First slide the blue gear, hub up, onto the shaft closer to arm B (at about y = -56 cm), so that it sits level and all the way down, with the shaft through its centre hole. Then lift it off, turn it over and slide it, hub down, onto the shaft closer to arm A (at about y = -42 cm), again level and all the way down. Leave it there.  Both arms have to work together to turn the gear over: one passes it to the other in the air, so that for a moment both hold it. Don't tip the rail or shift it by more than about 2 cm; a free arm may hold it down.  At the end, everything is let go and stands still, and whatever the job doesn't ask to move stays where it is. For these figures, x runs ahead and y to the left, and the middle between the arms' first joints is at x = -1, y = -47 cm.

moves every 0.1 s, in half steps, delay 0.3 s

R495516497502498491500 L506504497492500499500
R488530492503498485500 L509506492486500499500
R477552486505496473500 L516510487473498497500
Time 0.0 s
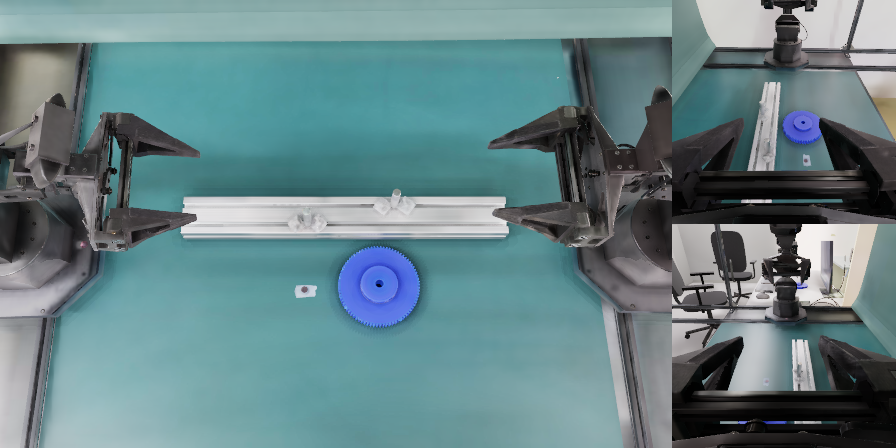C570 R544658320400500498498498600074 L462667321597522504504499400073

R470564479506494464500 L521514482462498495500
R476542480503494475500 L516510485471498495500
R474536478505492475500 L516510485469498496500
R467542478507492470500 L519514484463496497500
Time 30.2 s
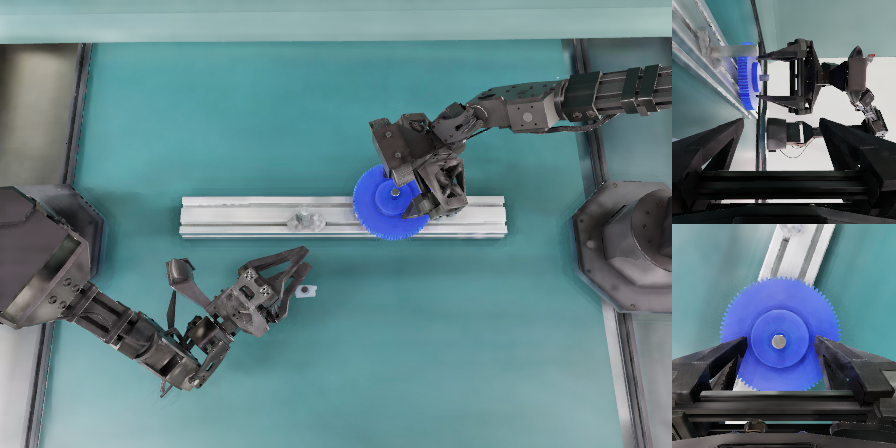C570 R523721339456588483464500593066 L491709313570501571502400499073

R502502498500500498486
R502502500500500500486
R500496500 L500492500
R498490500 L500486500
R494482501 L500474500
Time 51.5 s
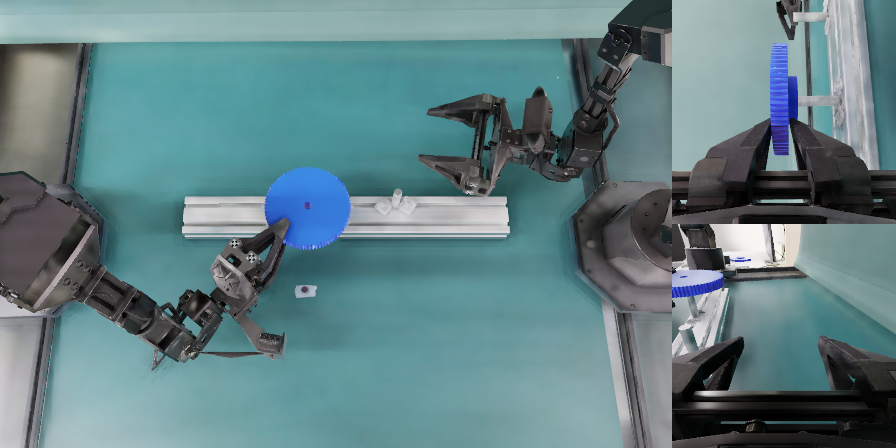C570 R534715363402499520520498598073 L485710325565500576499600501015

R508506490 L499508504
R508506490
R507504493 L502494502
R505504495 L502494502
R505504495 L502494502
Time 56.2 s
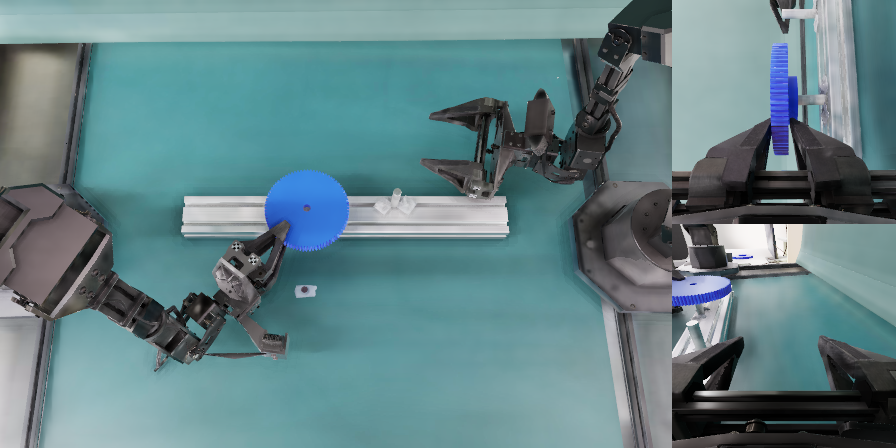C570 R535716362402501519519500598073 L484715325563501577499600500019

L500504498500502502517
L500506498500502502507
L500506498
L500506498
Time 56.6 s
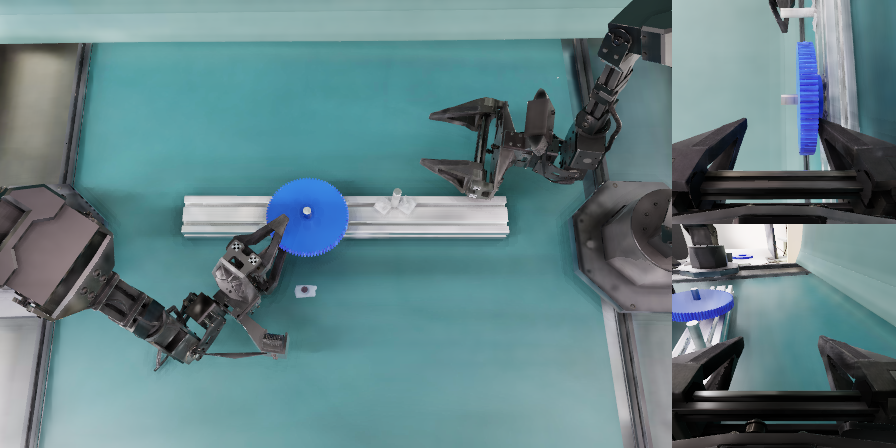C570 R535716362402501519519500598073 L484715326563501578498600501070

L500506500
L495506493
L487506486
L476504470
L467504455
L460502448
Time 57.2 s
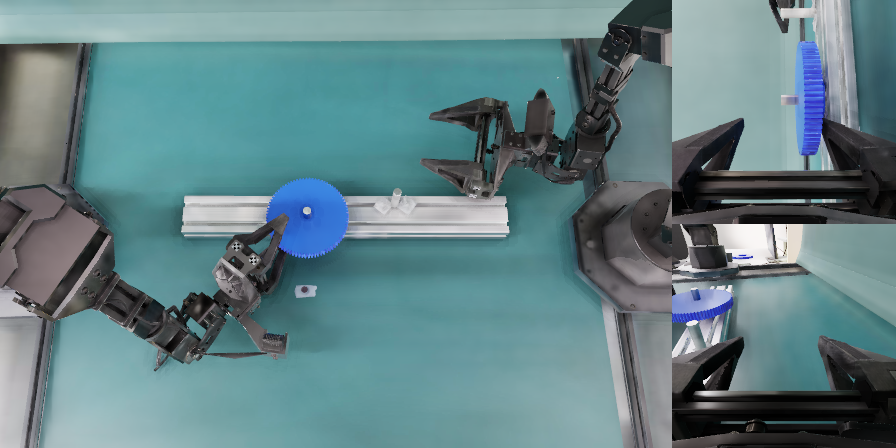C570 R535716362402501519519500598073 L484715326563501578498600501073

L458498451
L469496467
L470484469
L465470466
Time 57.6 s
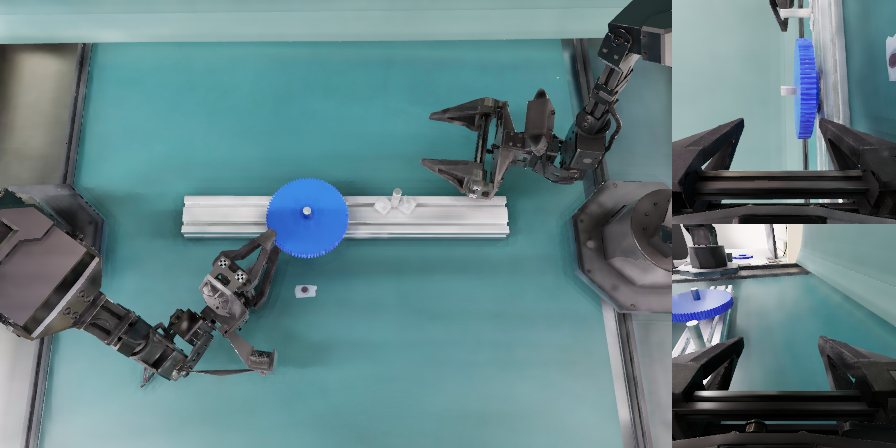C570 R535716362402501519519500598073 L479715319563501578498600501073

L467466463
L473470466
L483484483
L489492494
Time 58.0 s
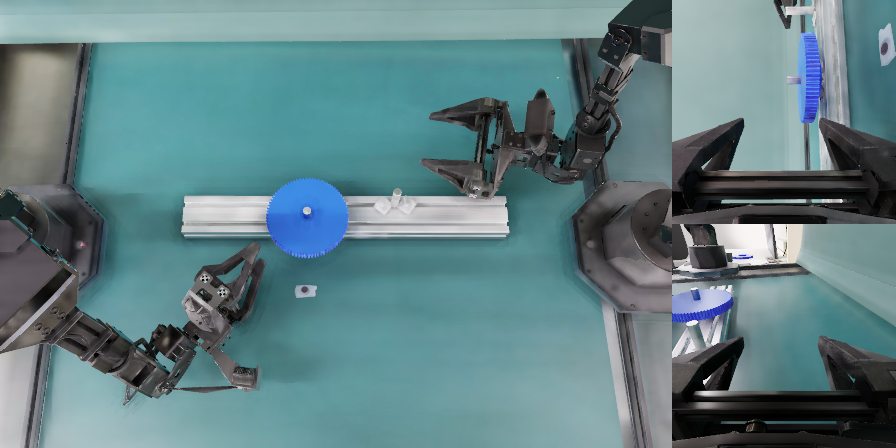C570 R535716362402501519519500598073 L474712313563500578498600501073

L493498497
L495498497
L496498499
L496498499
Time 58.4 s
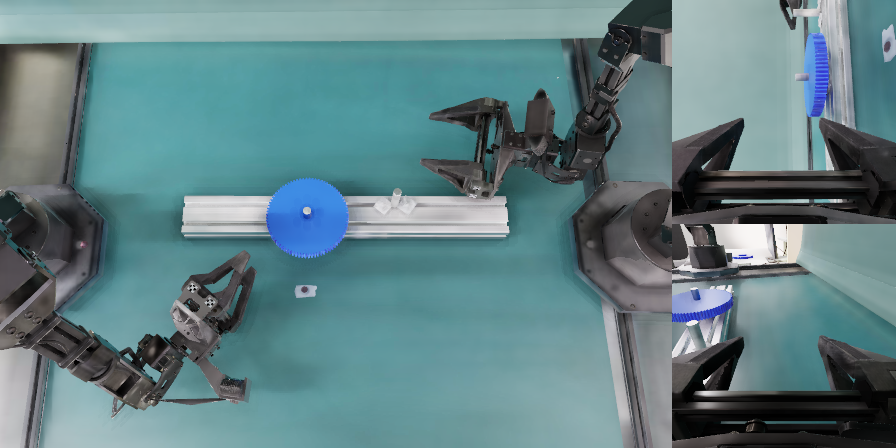C570 R535716362402501519519500598073 L472709310563500578499600501073

L496498499
L495498497
L495498497
L495498497
L495498497
L496498499
L495498497
L495498497
L497498496
L497498496
L497498496
L497498496
L495498497
L497498496
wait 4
